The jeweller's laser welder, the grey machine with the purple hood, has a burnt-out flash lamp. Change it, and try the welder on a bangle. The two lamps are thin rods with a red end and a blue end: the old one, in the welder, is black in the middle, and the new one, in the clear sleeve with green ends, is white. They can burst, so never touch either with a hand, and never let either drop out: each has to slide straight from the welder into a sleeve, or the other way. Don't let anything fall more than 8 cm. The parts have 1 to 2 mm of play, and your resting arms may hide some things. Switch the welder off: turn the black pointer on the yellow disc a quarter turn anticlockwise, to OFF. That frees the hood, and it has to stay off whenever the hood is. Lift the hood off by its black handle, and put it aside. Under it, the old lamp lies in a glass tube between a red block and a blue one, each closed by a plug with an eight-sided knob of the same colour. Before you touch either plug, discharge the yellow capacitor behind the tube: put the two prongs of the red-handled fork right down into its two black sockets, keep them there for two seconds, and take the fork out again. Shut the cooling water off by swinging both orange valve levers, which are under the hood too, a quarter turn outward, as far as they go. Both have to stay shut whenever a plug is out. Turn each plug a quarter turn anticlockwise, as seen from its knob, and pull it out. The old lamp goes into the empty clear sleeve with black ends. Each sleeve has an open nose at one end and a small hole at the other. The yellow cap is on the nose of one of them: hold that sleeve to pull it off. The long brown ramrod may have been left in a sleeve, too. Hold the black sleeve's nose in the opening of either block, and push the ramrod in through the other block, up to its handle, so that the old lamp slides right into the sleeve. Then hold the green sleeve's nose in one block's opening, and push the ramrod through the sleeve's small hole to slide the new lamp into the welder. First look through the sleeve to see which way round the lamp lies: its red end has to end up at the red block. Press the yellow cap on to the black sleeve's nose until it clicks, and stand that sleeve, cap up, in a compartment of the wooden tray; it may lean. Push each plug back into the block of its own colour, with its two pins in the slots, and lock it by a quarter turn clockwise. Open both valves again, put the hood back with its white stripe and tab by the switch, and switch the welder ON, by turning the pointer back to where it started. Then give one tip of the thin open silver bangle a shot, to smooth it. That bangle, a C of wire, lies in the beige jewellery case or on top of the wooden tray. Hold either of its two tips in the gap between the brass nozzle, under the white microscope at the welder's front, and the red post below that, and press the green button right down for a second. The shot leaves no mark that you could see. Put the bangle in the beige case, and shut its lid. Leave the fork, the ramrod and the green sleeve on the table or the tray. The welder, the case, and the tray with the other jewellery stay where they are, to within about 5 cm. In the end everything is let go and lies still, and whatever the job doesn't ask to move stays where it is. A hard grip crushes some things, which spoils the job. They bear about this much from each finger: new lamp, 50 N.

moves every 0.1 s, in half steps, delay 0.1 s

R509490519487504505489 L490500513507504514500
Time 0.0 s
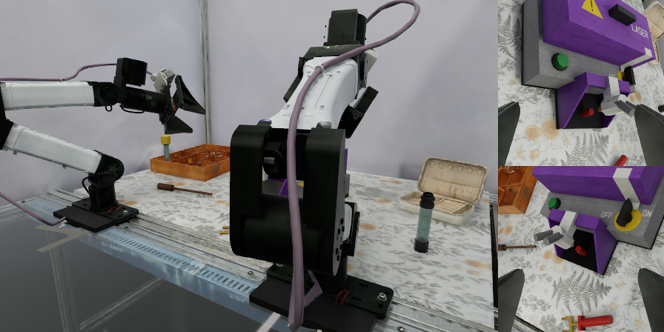C515 R535522428507525596584551480092 L463532492584523550551435444092

R517480541474508510489 L480498524512508527500
R522476558461510513480 L468496536517510541500
R526476564457514511488 L466486535523514546500
R526494558459518508481 L467490529524520548500
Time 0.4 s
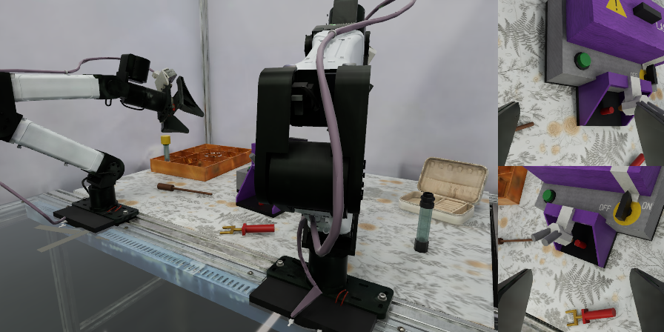C515 R536522435506540591581552472075 L460533497579532552560443444092

R523506550459518503489 L464498526525520551500
R519520550458518501482 L461506528523518552500
R516530551457518498489 L457510531522518554500
R514540550459516494484 L457512531522516554500
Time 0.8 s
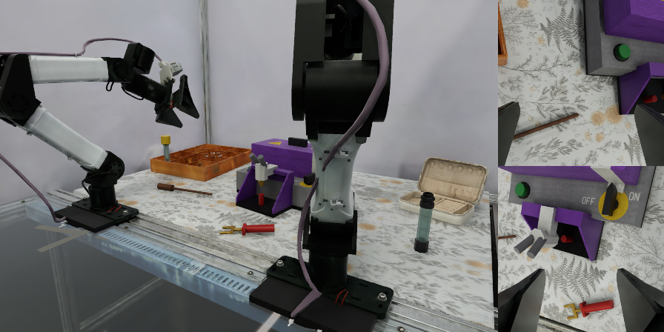C515 R539526445508563577578545455054 L455534503572546551568464436092

R513548550459516493491 L457512533522516554500
R513532530473514492494 L466508522518512539500
R511534529474514490494 L463506523518510539500
R508536530474512488495 L462500527518510537500
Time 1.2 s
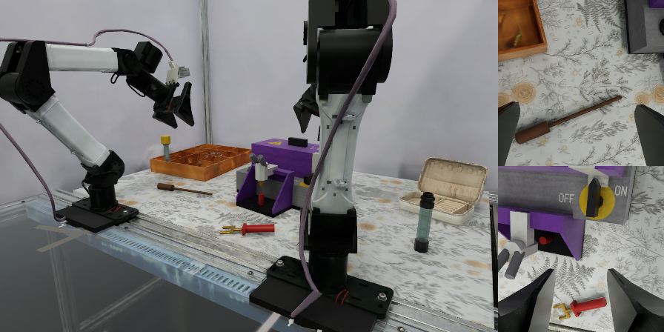C515 R539536453512578561576532444042 L450538508563560549570483430092

R506530531479510488500 L468496527517508534500
R503548532475508487500 L476494520513506524500
R505554524475508487500 L482492510509504513500
R504550526478508486500 L489488504508502506500
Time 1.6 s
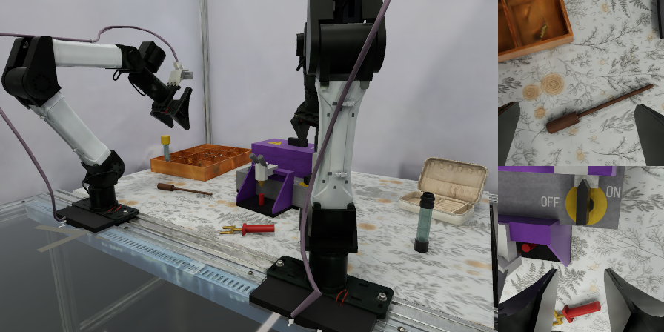C515 R539545458517586548576520438038 L447539511556566550569497427092

R506530520485508489500 L494484504507502503500
R506522516490508489500 L496482505506500501500
R506510516494506489500 L497482503
R503510517494506489500 L497482503
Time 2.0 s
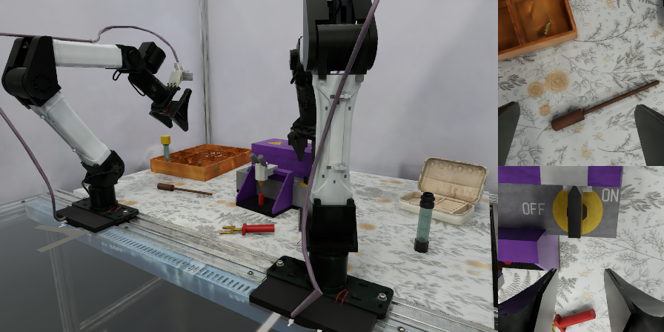C515 R538554460521590538576509436038 L446540511555567550568499427092

R503514517493504490500 L497482503
R505512513495506491500 L497482503
R507504514497506492500 L497482503
R504500515500504491500 L497482503
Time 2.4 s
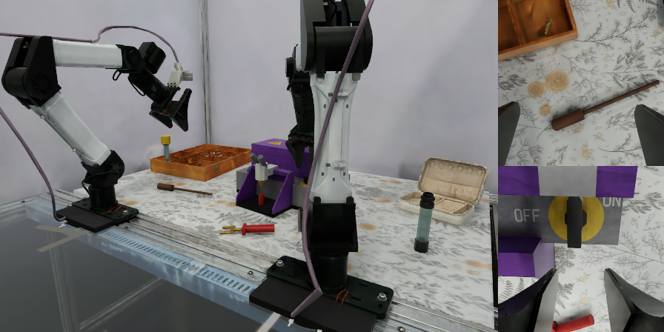C515 R538559461523592533576504435038 L446540511555567550568499427092

R504498515500504491500 L498482504
R504500515499504493500 L499486502
R504498515499504493500 L500492500
R507492514501504494500 L498496499
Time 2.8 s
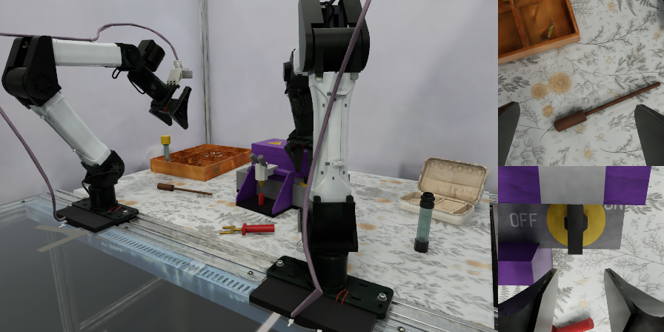C515 R537562461525592530576500435038 L446538511555566551568500427092

R506486511503504493500 L498496499
R507482510505504494500 L498496499
R505482509505504494500 L498496499
R505482509504504495500 L501496498
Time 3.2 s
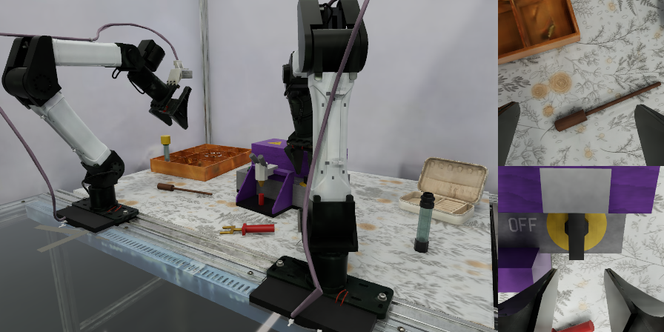C515 R537563462526592529576499435038 L446538512555566551568500427092

R505482509504504495500 L501496498
R505482509504502495500
R505482509504502495500
R505482509504502495500
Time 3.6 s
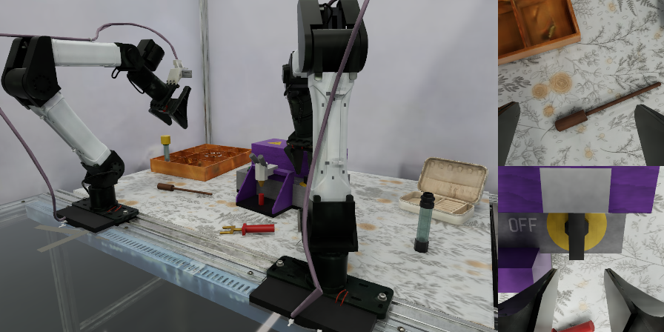C515 R537563462526592529576499435038 L445538511555566552568500427092

R505482509504502495500
R505482509504502495500
R506484507504502495500
R504490502
R503496497
R502498496
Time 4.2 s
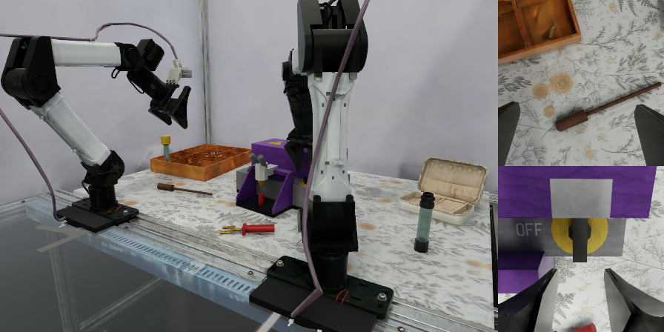C515 R538561463527591531576499435038 L445538511555566552568501427092

R502498496
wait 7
R504510502
R509520509502502501500
R512528512
R513536515
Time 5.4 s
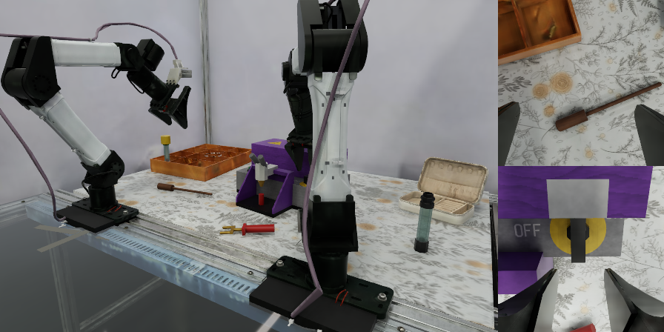C515 R538561464528591531575499434038 L445538511555566552568501427092

R510536511
R513540510
R516540509
R516538509
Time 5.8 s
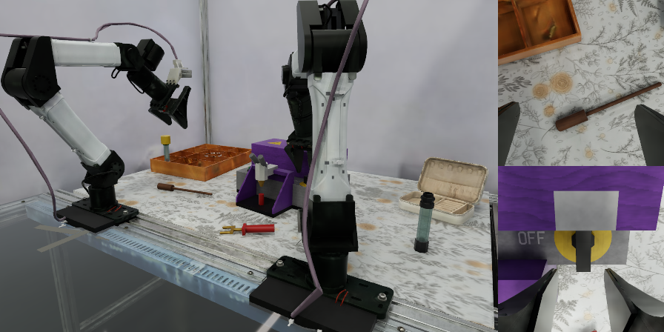C515 R538563465528591532575500434038 L445538511555566552568501427092

R515540507
R514538508
R514538508
R513534506
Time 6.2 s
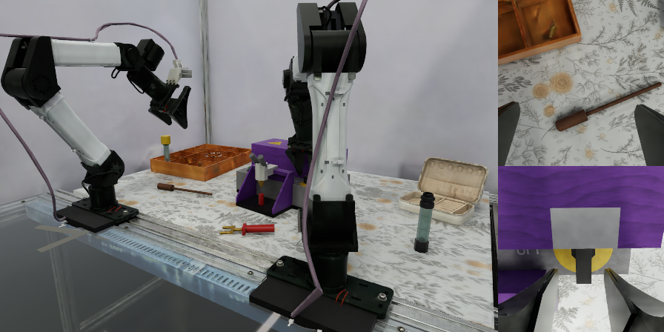C515 R539565466528590532574500433038 L445538511555566552568501427092

R512530503
R509526500
R509524500
R509524500
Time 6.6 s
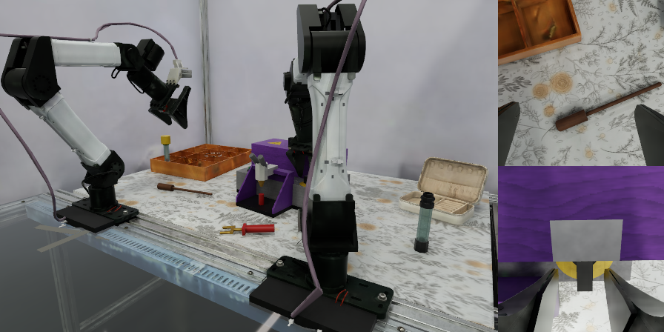C515 R540566467529590532574500433038 L445538511555566552568501427092

R507522499
R504514502497498501463
R499508502499498502463
R499506502499498502475
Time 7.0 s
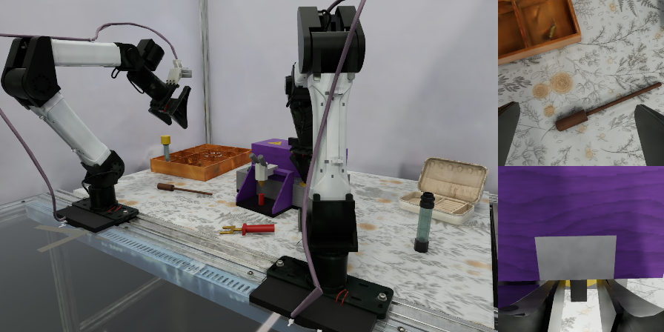C515 R541569466529591531574499433019 L445538511555566552568501427092

R500506500499498502489
R500506500499498502489
R500506500499498502489
R499506502500486500490
R499506502498472499490
R499506502499460497490
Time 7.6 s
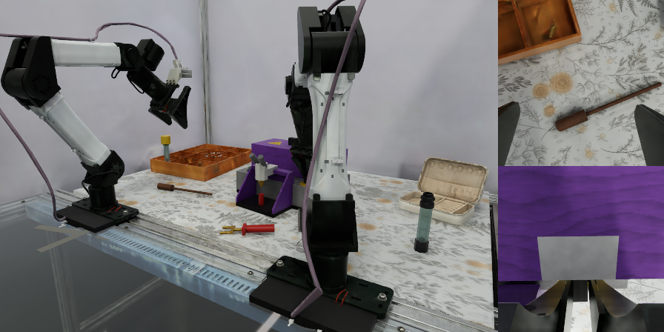C515 R541569466528591531575499434012 L445538511555566552568501427092

R499506502497450497490
R497506501497446497490
R497506501496444494490
R497506501496444494490
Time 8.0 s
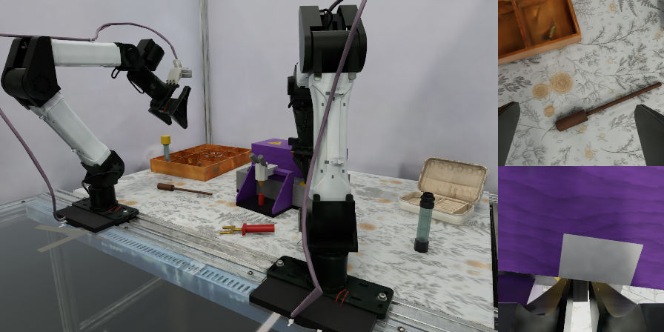C515 R540569467522591535586498449012 L445538511555566552568501427092

R497506501496442494490
R497506501497442492490
R497506501497442492490
R497506501497442492490
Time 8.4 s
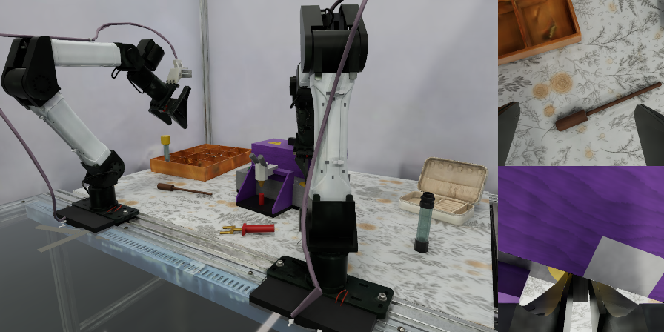C515 R540569467515591538595497470013 L445538511555566552568501427092

R497506501498442490490
R497506501498440490490
R497506501498440490490
R497506501496440489490
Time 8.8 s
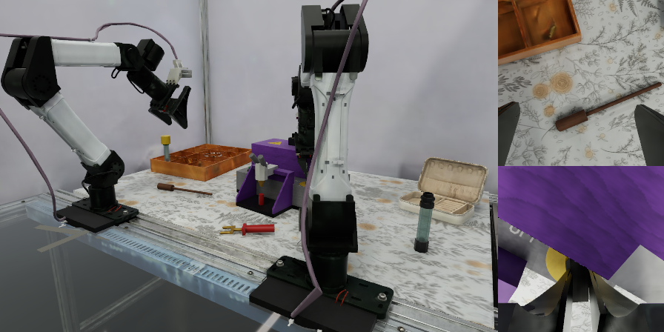C515 R540569466508592539600494492013 L445538511555566552568501427092

R497506501497442488490
R497506501497442488490
R497506501495442487490
R498506499495442487490
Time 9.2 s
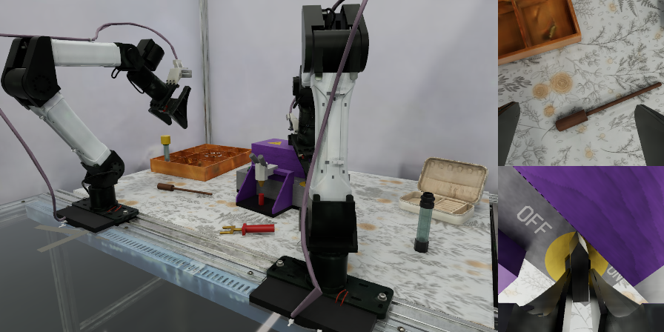C515 R540569466502592540598491515014 L445538511555566552568501427092

R498506499493442486490
R498506499493442486490
R498504499491442485490
R498504499491442485490
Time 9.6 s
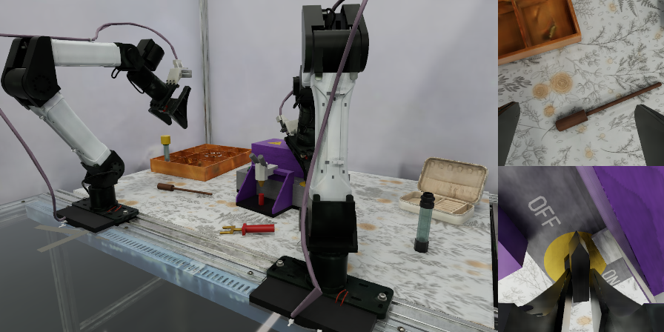C515 R539569466498592539592487537014 L445538511555566552568501427092

R498504499490442484490
R498504499492442483490
R498504499492442483490
R501504498492442483490
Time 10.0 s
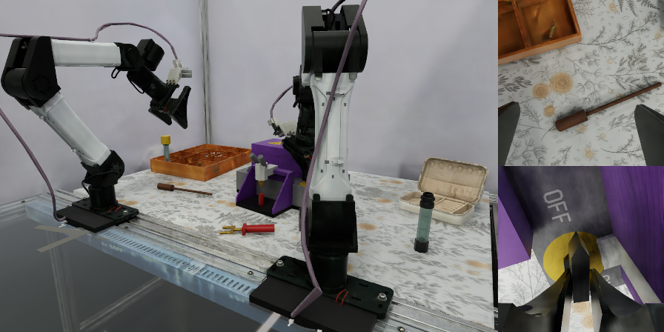C515 R539569466493593536581484557015 L445538511555566552568501427092

R501504498490442482490
R501504498491454485490
R501502498492468488490
R503502499496480489490
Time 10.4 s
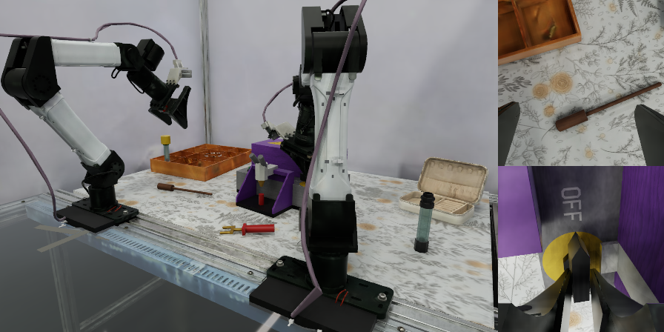C515 R539569466490594532567482572015 L445538511555566552568501427092

R503502499495484491490
R503502499497484492490
R503502499495484491490
R503502499495484491490
R503502499497486492490
R503502499497486492490
R503502499497486492490
R503502499497486492490
R503502499497486492490
R503502499497486492514
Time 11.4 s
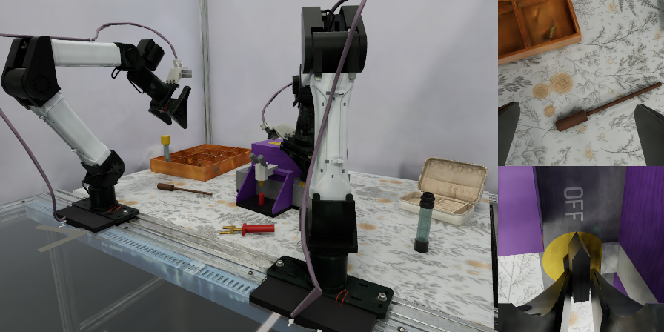C515 R539569466490594532565482574015 L445538511555566552568501427092

R503502499497488492511
R503502499497490492510
R496498498
R488494501501504507500
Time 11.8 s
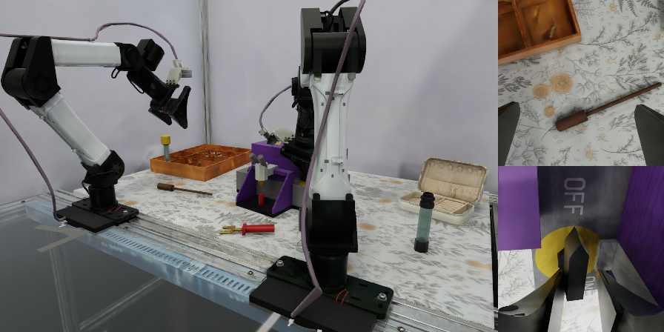C515 R541570465495596529558479579026 L445538512555566552568501427092

R487494501502506510500
R487470494502512510500
R491448487504516511500
R490428489508524512500
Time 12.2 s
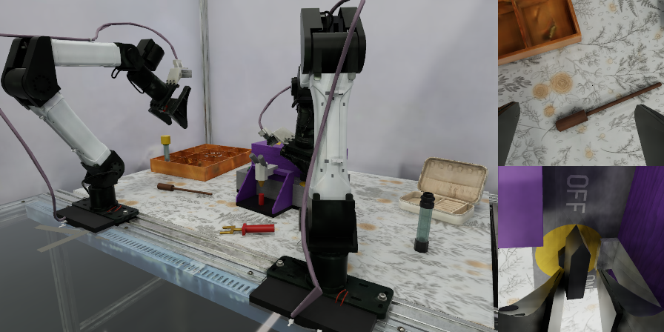C515 R542570465496596528556479580026 L445538512555566552568501427092

R490410493513530515500
R488404508523538517508
R486408522529542519508
R483416534534548522513
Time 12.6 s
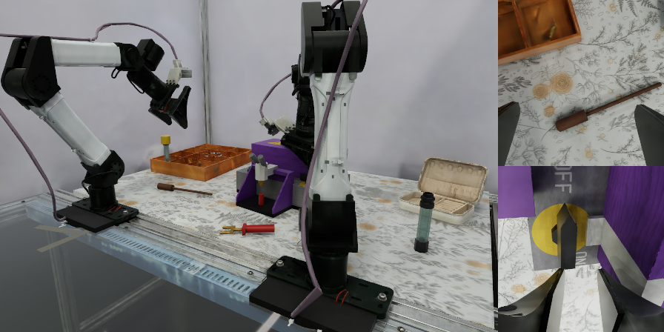C515 R542562465498595532561476575030 L445538512555566552568501427092

R482420545538554524508
R483422552542558523514
R483416562548560524509
R485410572555562523515
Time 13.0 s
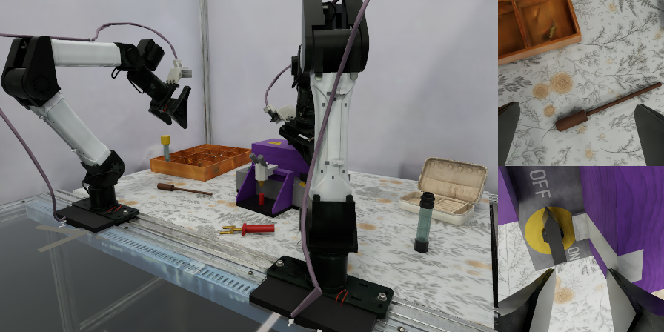C515 R541557467500593538575475561045 L445538512555566552568501427092

R490402585563564522509
R493398593565564521515
R498394602571566519510
R497396599570564521515
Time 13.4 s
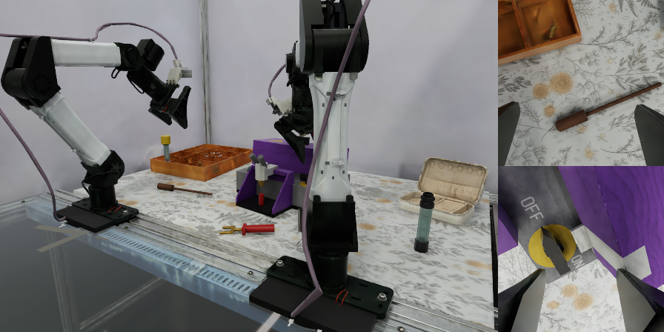C515 R539554471507589546587473540060 L445538512555566552568501427092

R501396604573566518510
R505392610578566518515
R511394606574554511510
R513392611576554510507
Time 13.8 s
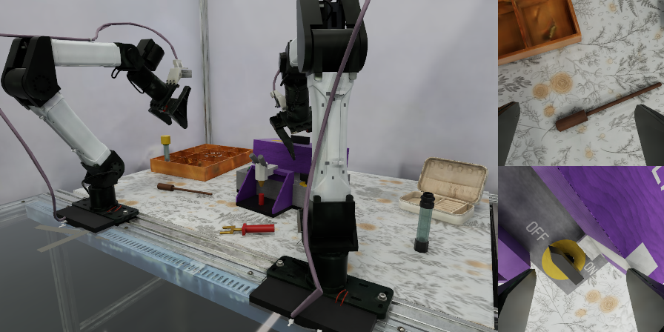C515 R537552474515585551595473517076 L445538512555566552568501427092

R517396602570542510509
R506416584561546516507
R498438567552548521506
R493446565551554523500
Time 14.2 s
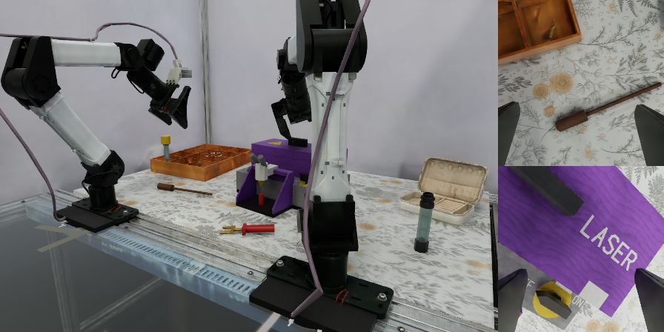C515 R541544485527571565595469494087 L445538512555566552568501427092

R488450565552558526500
R489454563554560527505
R492456562556560527505
R492460560556560527500
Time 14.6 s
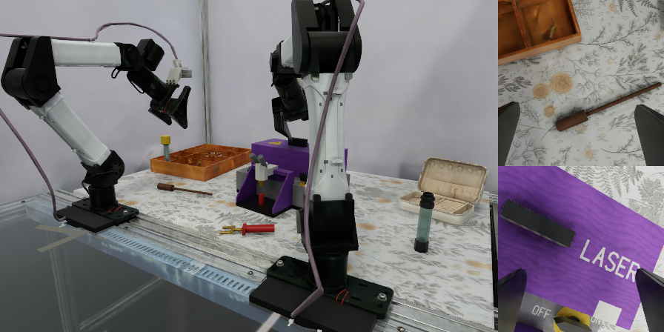C515 R540542491540563567592473470090 L445538512555566552568501427092

R491464558554558527500
R492466551548548524500
R492470542543538522500
R491474533538532522500
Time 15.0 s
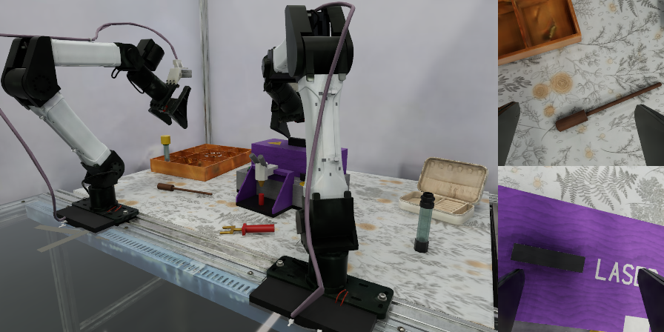C515 R540542496552556564584481449091 L445538512555566552568501427092

R488476532536526523500
R485478533534524522500
R483482534532522521500
R484480530530520520500
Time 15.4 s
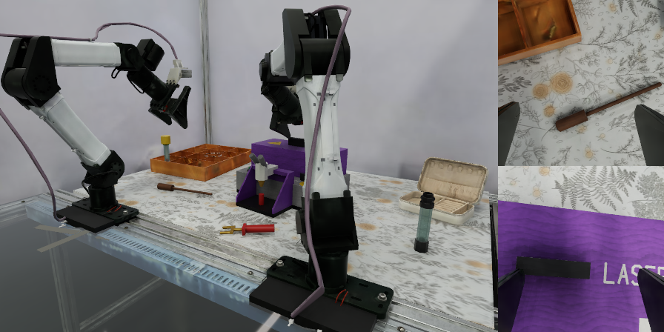C515 R540543497557554562579486440091 L445538512555566552568501427092

R486478527527516519500
R490478522525512518500
R491474520524510515500
R492474518522510514500
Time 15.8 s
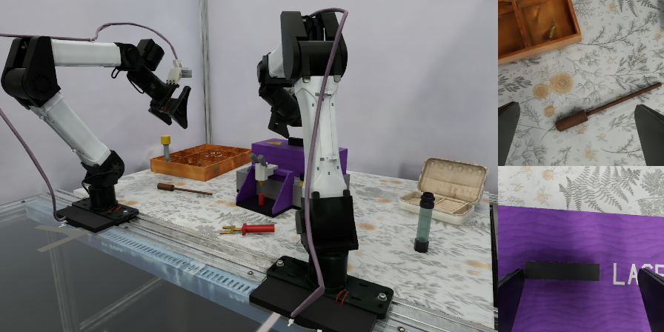C515 R539544499558553562577489437091 L445538512555566552568501427092

R492474518522508514500
R492474518522508514500
R492474518522508514500
R490474517522508514500
R490474517522508514500
R490474517522508514500
R492474518522508514500
R492474518522508514500
R492474518521508512500
